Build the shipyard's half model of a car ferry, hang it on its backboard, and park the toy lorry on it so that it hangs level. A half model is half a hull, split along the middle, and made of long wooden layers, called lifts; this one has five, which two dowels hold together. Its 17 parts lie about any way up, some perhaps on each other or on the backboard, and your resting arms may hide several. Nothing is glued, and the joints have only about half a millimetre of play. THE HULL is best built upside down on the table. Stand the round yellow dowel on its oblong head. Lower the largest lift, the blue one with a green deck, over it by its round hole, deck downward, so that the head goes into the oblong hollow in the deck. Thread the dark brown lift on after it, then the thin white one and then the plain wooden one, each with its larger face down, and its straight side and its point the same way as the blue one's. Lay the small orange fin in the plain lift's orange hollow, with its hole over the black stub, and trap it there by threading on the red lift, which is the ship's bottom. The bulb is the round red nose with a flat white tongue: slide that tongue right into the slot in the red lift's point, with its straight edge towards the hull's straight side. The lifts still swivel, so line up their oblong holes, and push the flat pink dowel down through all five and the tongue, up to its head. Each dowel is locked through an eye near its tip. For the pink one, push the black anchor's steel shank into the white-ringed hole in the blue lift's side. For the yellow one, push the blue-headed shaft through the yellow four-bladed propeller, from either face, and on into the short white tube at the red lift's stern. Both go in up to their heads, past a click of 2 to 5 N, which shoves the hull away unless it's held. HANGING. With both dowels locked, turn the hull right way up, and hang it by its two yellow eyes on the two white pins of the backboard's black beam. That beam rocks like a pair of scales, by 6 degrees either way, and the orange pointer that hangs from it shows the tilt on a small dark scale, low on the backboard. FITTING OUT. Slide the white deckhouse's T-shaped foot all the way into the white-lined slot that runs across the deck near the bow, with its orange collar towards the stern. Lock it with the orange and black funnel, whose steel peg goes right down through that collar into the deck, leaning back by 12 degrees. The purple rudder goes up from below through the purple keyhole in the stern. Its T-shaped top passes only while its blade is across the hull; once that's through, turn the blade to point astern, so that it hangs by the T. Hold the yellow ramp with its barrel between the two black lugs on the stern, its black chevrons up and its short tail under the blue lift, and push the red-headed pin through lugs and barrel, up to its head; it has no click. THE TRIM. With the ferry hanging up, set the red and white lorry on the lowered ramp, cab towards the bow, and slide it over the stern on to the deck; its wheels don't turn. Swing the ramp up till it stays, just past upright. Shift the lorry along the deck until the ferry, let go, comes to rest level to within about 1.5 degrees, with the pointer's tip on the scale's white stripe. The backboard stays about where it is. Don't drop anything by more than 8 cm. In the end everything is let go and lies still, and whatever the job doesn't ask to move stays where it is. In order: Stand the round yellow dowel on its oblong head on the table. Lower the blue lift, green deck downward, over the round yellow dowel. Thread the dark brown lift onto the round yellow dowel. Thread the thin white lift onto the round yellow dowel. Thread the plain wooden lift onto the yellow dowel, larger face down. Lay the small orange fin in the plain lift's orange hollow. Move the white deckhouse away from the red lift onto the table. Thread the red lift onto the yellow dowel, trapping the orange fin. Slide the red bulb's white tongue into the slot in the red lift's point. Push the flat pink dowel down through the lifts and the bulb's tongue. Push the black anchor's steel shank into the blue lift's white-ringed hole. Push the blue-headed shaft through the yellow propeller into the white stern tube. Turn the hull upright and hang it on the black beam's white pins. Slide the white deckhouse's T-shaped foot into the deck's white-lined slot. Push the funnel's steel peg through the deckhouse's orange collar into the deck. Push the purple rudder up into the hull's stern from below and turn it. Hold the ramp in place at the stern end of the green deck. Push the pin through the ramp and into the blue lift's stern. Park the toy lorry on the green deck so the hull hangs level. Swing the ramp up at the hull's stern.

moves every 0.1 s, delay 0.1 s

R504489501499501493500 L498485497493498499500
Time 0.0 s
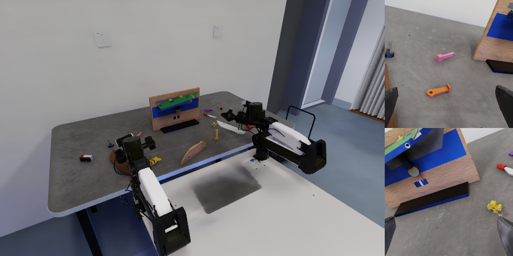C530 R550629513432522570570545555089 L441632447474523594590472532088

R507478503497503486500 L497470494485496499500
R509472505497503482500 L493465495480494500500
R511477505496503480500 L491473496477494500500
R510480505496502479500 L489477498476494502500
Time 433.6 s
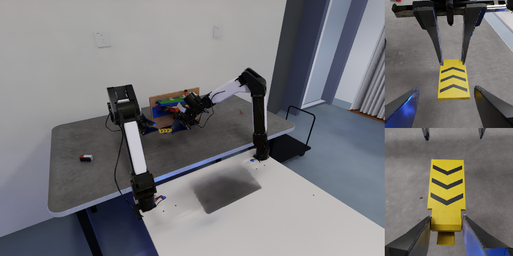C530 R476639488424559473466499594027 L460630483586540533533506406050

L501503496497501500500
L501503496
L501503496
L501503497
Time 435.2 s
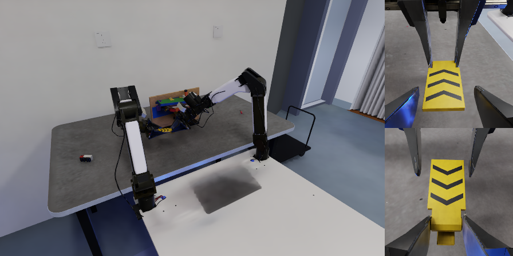C530 R476639488424559473466499594027 L467636484588536531532502405050

L506499504
L505499505
L506499505
L506498504
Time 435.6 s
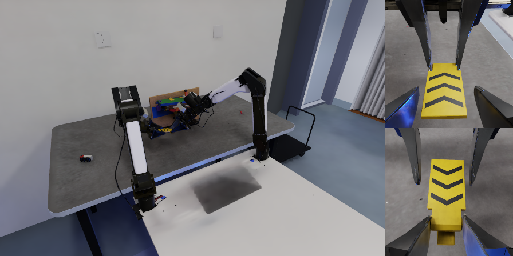C530 R476639488424559473466499594027 L469637485588536531533502405050

L503497503
L501497503
L500497502501499498460
L500497502501500498460
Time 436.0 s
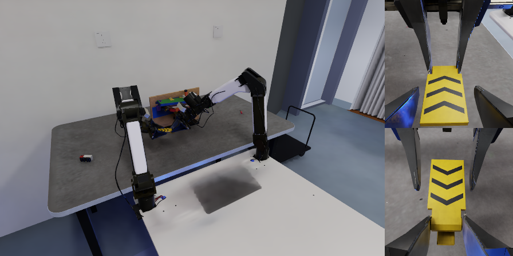C530 R476639488424559473466499594027 L470637485588536531533502406036

L500497502502500499464
L501497501501500499467
L501497501501500499467
L501497501501500499467
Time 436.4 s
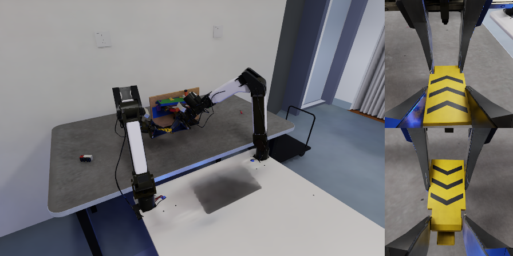C530 R476639488424559473466499594027 L470637485588536532533503406033

L501497501
L501497501
L501498501
L501498501
L501498501
L501498500
L501498500
L501498500
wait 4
R500500500500501500514
R500500500500501500513
R500501500500500500510
R502501498 L495510499498500505490
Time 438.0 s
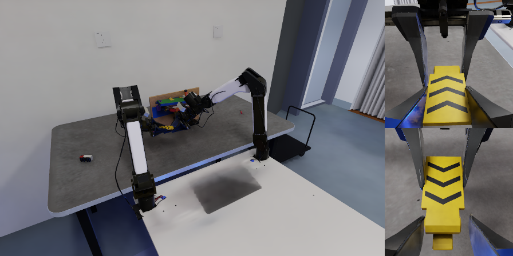C530 R475639488423559475467498594039 L471633486590529532533504406033

R502500497 L494511499497499505490
R501500498 L496508499498500504490
L498505499
L499503500
